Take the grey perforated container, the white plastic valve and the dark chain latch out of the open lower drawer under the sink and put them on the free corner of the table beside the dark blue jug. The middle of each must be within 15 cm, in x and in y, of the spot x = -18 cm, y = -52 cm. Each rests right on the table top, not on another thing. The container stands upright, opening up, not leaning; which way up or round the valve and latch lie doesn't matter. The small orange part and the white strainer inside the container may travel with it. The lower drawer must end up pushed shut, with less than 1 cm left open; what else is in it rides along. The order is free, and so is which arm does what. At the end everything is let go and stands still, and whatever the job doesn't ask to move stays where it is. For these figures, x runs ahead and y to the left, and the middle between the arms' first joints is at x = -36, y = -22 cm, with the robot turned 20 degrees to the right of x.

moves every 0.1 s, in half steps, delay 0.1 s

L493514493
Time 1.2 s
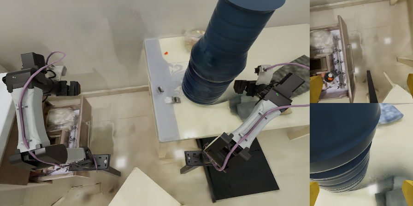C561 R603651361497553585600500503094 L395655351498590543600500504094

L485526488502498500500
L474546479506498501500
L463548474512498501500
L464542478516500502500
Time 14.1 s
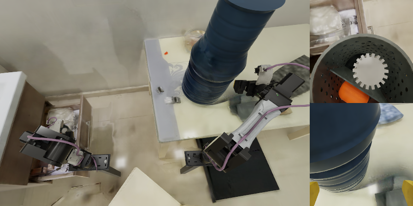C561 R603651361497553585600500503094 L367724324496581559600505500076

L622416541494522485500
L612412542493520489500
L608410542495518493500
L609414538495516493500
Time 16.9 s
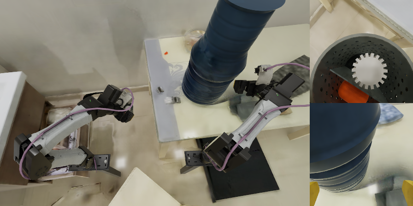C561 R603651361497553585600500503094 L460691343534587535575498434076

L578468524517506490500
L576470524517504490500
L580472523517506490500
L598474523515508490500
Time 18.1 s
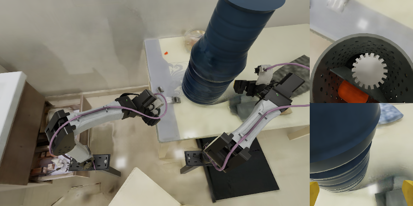C561 R603651361497553585600500503094 L495697341540587528560498420076

L607484512513510487500
L604484509513510487500
L606484509511510487500
L608484508511510487500
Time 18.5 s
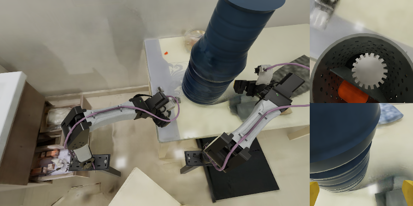C561 R603651361497553585600500503094 L509700340542587525554498416076

L606484507511510489500
L604488503511512489500
L602490501509512491500
L595492500509512491500
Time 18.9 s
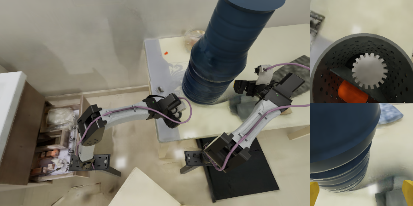C561 R603651361497553585600500503094 L524702339546586524549498413076

L597494496509514493500
L595496494507514495500
L593496494507514495500
L588508489507514495500
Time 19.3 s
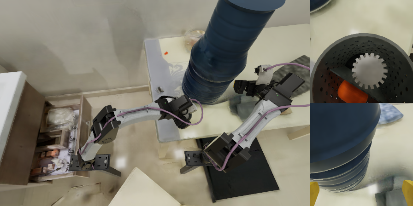C561 R603651361497553585600500503094 L538704339548585522544499410076

L578518486504514496500
L572522486504514496500
L558524488505510494500
L543522489505508494500
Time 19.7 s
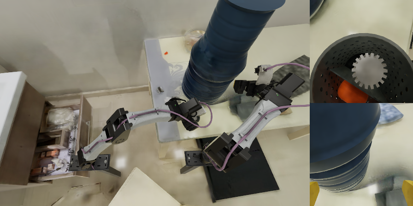C561 R603651361497553585600500503094 L548710338549585520539499408076

L535516492505506492500
L537508496507506491500
L538498498507506489500
L536494498507504487500
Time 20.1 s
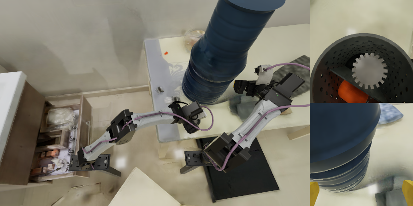C561 R603651361497553585600500503094 L550716336546587518538499407076

L536492498507504487500
L534492498507504487500
L530500497507504489500
L528506497505504490500
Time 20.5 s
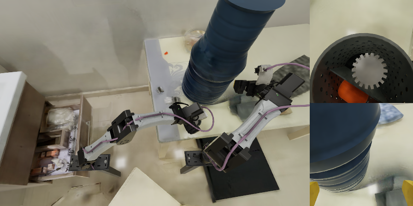C561 R603651361497553585600500503094 L551717336548586518537499407076

L525508497505502492500
L523506496505502492500
L521502496505502492500
L521496496505502492500
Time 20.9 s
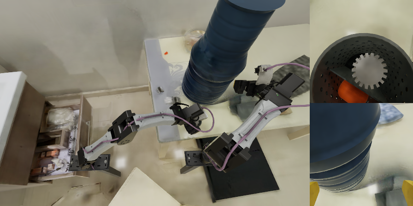C561 R603651361497553585600500503094 L552718336548586518537499407076

L520496498505502492500
L520496498505502492500
L520496498505502492500
L520496498505502492500
L520496498505502492500
L520496498505502492500
L516496498505502494500
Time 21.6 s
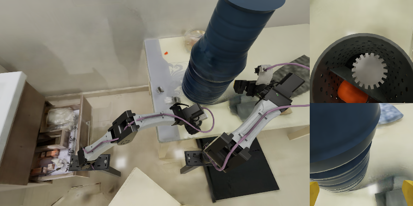C561 R603651361497553585600500503094 L553718336549585518537499407076

L512496499
L506496503
L504494504
L503494506
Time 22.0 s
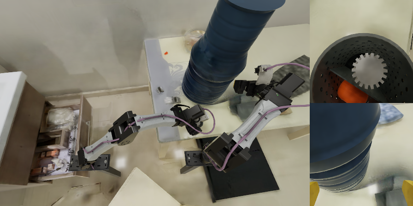C561 R603651361497553585600500503094 L554718335551584518536499407076

L504494504
L504494504
L504494504
L504494504
L504494504
L504494504
L504494504
L504494504502500498519
L504494504502500498519
L502494504502500498513
L500494504
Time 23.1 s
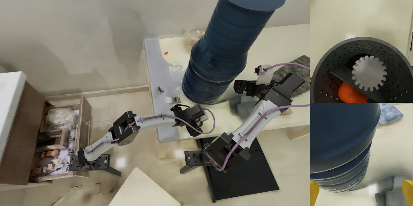C561 R603651361497553585600500503094 L555718335551584519536499407093

L500496502
L498496502
L492482499
L486468499
L471434493
L457398487
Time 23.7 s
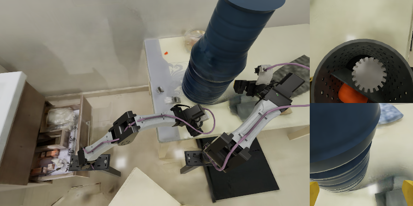C561 R603651361497553585600500503094 L555718335552584519536499407094

L427368484502496500500
L407346486502490498500
L422380492502492498500
L421428502502486500500
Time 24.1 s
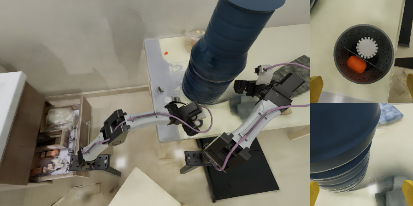C561 R603651361497553585600500503094 L546704332551584519536499407094

L413482507500480504500
L392514511497474510500
L415494519500476502500
L427468528505474494495
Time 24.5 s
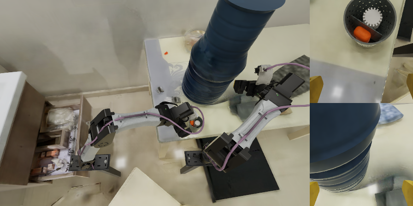C561 R603651361497553585600500503094 L533705330545587520541500409094

L426458530507472489495
L411468527505470492500
L427472524505474494500
L429476527505474494500
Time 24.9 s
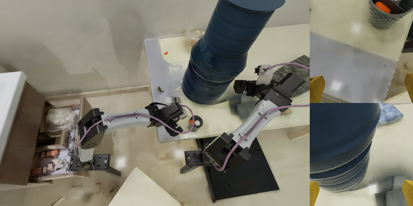C561 R603651361497553585600500503094 L521705331542587525550500413089

L423480524505472494500
L405488522502470496500
L421480522502474496500
L423480524505474494494
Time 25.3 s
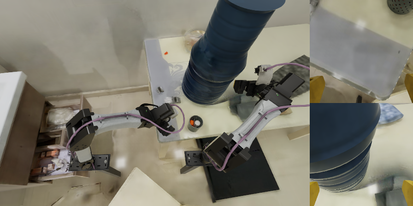C561 R603651361497553585600500503094 L510706332539588529559500419089

L419484522505474494494
L403492520504472498500
L421488520504474498500
L423486520504474496500
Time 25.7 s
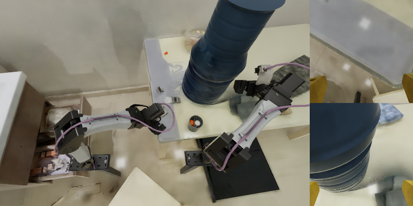C561 R603651361497553585600500503094 L498707334536588532567500425084

L417492519502474498500
L401498520502472500500
L418494517502474500500
L420494516502476498495
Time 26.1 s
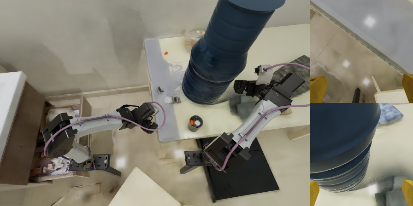C561 R603651361497553585600500503094 L486708336532588535574500433084

L414498513502474498495
L398502513502472500500
L418498511502476500500
L421498510502476500500
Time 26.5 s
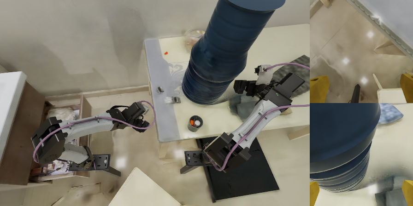C561 R603651361497553585600500503094 L474710337528588538581500441079

L415504509502476502500
L397510507500472504500
L417506505500476504500
L417506501500476504495
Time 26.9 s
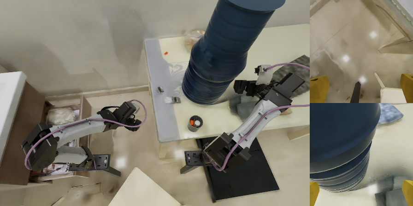C561 R603651361497553585600500503094 L463711338524588541587500450079

L412512497498476504495
L394518495498472504500
L414512495498478504500
L421514489496478504500
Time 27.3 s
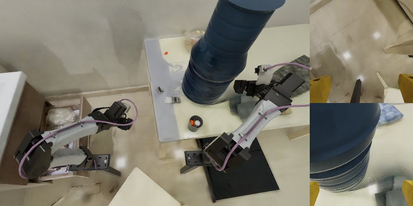C561 R603651361497553585600500503094 L451713339518588543592500461075

L417518487494478503500
L403524484493476505500
L421520484493482505500
L426520480494484503500
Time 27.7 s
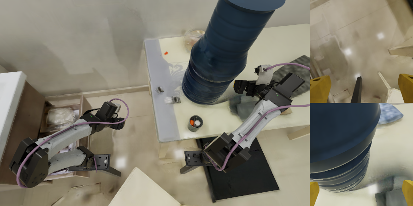C561 R603651361497553585600500503094 L438716340512589544597500474075

L422522480492482503500
L406526476492478503500
L428520476492484503500
L433524473492484501495
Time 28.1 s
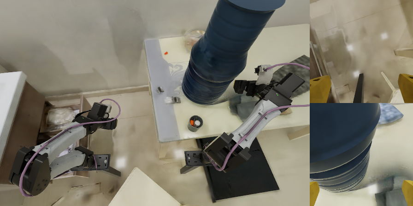C561 R603651361497553585600500503094 L426719339505590544599501487075

L431526472492484501495
L415532469492478501500
L436522475494484501500
L440522475494486499500
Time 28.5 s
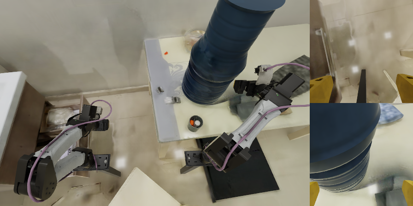C561 R603651361497553585600500503094 L414723336499591541600501500071

L438522477494484499500
L420530473494478499500
L442524476494486499500
L446526476494488497500
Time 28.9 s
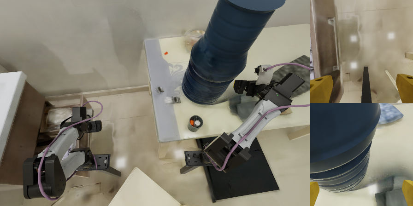C561 R603651361497553585600500503094 L402727333493593537599502514071

L444526476496486498500
L429534470494480497500
L446528474496486498500
L448526478498488498500
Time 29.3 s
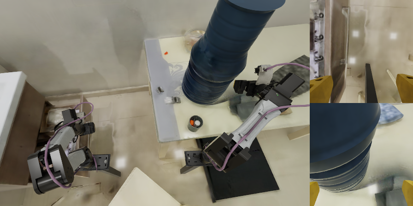C561 R603651361497553585600500503094 L391731329490594533597502526071

L444524478498486498500
L433530473496478498500
L448524478498484498500
L448522480500484500500
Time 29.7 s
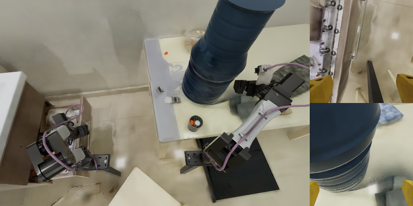C561 R603651361497553585600500503094 L381736325487595528593501538071

L440522481500482500500
L428528474498478498500
L441518484500484500500
L435512489504484502500
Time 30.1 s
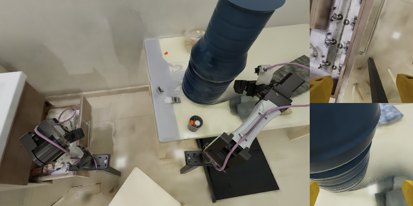C561 R603651361497553585600500503094 L373742320487597522587501549071

L431514487502480502500
L422524474500474498500
L440518479500480498500
L442522478500482500500
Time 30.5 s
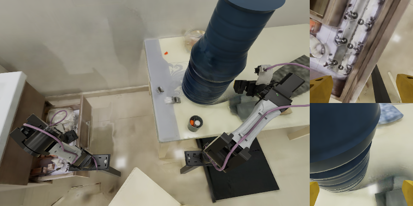C561 R603651361497553585600500503094 L362746317484597519580501560071

L442528474500480500500
L433538465498476498500
L449526472498480500500
L449528472500482502500
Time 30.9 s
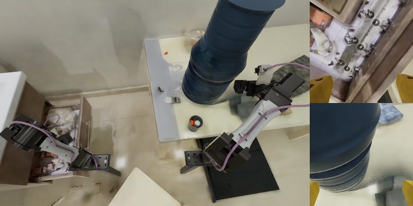C561 R603651361497553585600500503094 L353752312484597516572501569071

L449536468500482502500
L444550458500478500500
L446556456500478500500
L448556458502480504500
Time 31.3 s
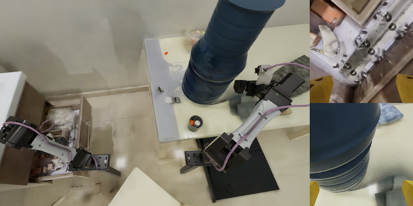C561 R603651361497553585600500503094 L346760307483597514564501576071

L455550465502484504500
L460554463502486504500
L463554466503488506500
L471546471503492506500
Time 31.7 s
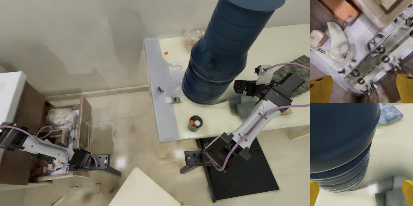C561 R603651361497553585600500503094 L339769302480597512557501582071

L478540476504494504500
L480532482504496504500
L480528484506496505500
L488526485506496503500
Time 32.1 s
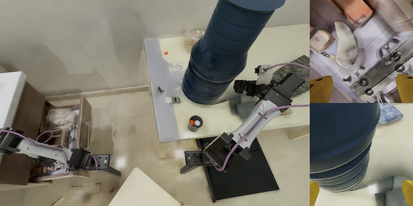C561 R603651361497553585600500503094 L335777298477597512554503584071

L497516490
L499514492
L499512492504498498500
L499516490
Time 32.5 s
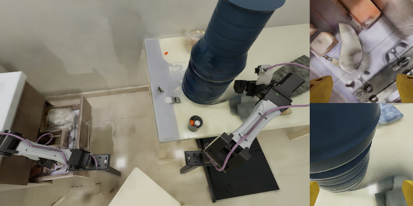C561 R603651361497553585600500503094 L333780296475596512552503585071

L503516488
L503516490502496496500
L505516490
L505512492
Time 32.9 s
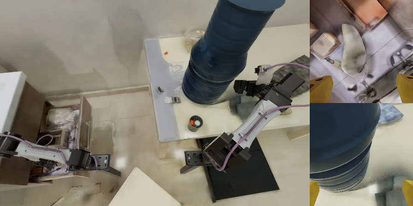C561 R603651361497553585600500503094 L332782295474596512551503586071

L507506493
L509502495
L508502497
L508502497
L510502497
L511502495
L511502495
L511502495
L510502497
L511502495
L511502495
L511502495503498494500
L513502495503494494500
L513502493503490494500
L513504489501480494500
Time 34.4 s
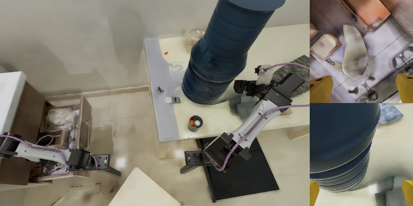C561 R603651361497553585600500503094 L331783295473595512551503586070

L515504488497470492500
L518508484495462491500
L518512480493458489500
L516524480493460489500
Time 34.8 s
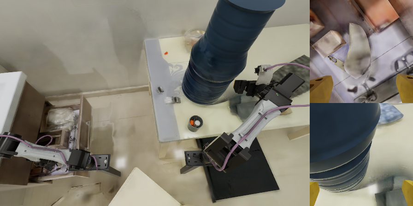C561 R603651361497553585600500503094 L331783294472596509540503591070

L512534479493460489500
L506550479495470491500
L504560482495480491500
L500562484497488494500
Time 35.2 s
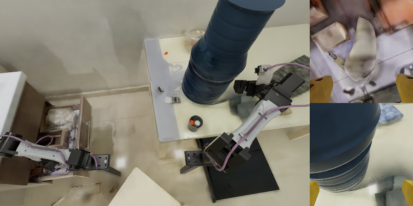C561 R603651361497553585600500503094 L330789292473596503527504596070

L497558488496492496500
L495548489498494496500
L495542489498494496500
L501528488498494496500
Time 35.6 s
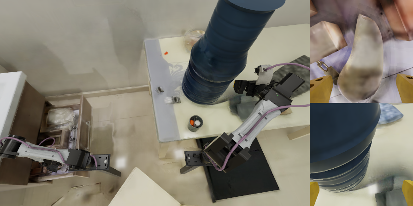C561 R603651361497553585600500503094 L329798292474597502525505597070

L507518487498494496500
L513512487498494496500
L513512487499494494500
L515514488497494494494
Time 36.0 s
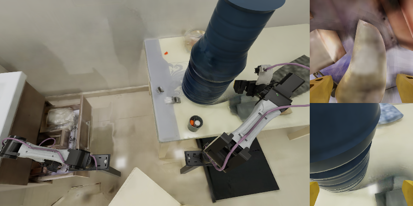C561 R603651361497553585600500503094 L327801292473596502525505597070

L517514488497494492494
L524514486497494492488
L527514489499494490488
L528514487499496490488
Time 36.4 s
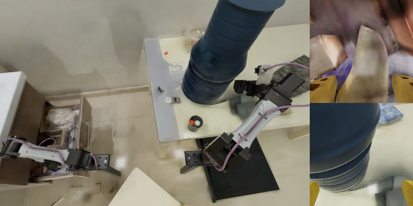C561 R603651361497553585600500503094 L326801293471596502525505597058

L528514487497496490488
L526514485497496490488
L526514485497494490488
L526496485497494490494
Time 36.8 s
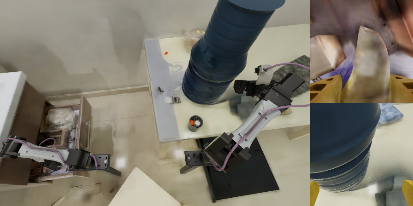C561 R603651361497553585600500503094 L326801293471596503525504597050

L528480485497496490494
L532450485497496490494
L527418489497496492504
L511400491496494496500
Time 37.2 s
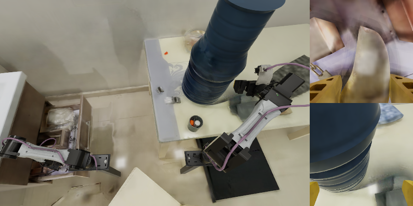C561 R603651361497553585600500503094 L330799292475597502525504597050

L494400495
L496434496
L511466493497496494500
L521490492497496492500
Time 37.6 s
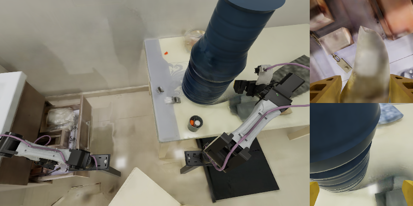C561 R603651361497553585600500503094 L328786292472596502524505597050

L521494492497496492500
L515492492497496494500
L511492493498496496500
L509490493498496496500
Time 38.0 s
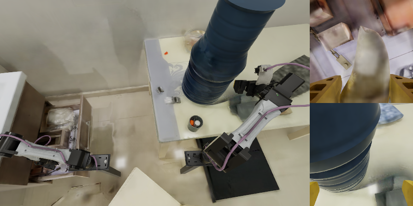C561 R603651361497553585600500503094 L330786292474596502524505597050

L509490493498496496500
L509490493498496496500
L509490495498496496500
L509490495498496496500
L509490495498496496500
L509490493498496496500
L509490495498496496500
L507490495
L502490496
L500490496
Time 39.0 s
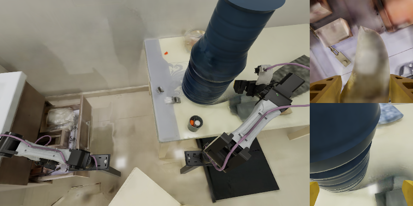C561 R603651361497553585600500503094 L331786292475597502524504597050

L500490496
L500488496
L500490496
L500490496
L506478505
L513466513
L527438531
L535416546498500500500
L552398556498504500500
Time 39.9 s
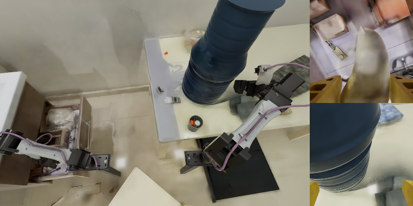C561 R603651361497553585600500503094 L334781295476597502524504597050

L566394557498508500500
L587398550496512498500
L602406541496516496500
L611412534495520493500
